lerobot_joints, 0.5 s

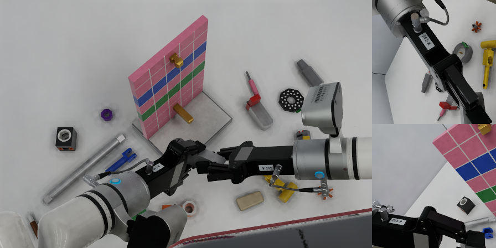R joints 25 85 -158 -76 -2 -28 83, 283 -10 162, 23 87 -43, 61 -47 -63, 24. L joints -20 -90 151 103 -9 -18 47, 298 11 162, 44 -67 -60, -54 34 -77, 24. Camera 100 55 831, 35 -6 -93, -16 -99 0
{"right_j1.pos": 25.0, "right_j2.pos": 84.8, "right_j3.pos": -157.6, "right_j4.pos": -76.4, "right_j5.pos": -1.7, "right_j6.pos": -27.6, "right_j7.pos": 82.9, "right_grip.pos": 39, "left_j1.pos": -20.2, "left_j2.pos": -89.6, "left_j3.pos": 150.5, "left_j4.pos": 103.1, "left_j5.pos": -9.2, "left_j6.pos": -18.0, "left_j7.pos": 46.9, "left_grip.pos": 38}

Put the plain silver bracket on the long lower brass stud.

{"right_j1.pos": 24.2, "right_j2.pos": 82.6, "right_j3.pos": -157.6, "right_j4.pos": -78.0, "right_j5.pos": -1.6, "right_j6.pos": -28.4, "right_j7.pos": 82.9, "right_grip.pos": 64, "left_j1.pos": -23.0, "left_j2.pos": -88.7, "left_j3.pos": 150.8, "left_j4.pos": 104.5, "left_j5.pos": -12.8, "left_j6.pos": -21.4, "left_j7.pos": 44.8, "left_grip.pos": 0}
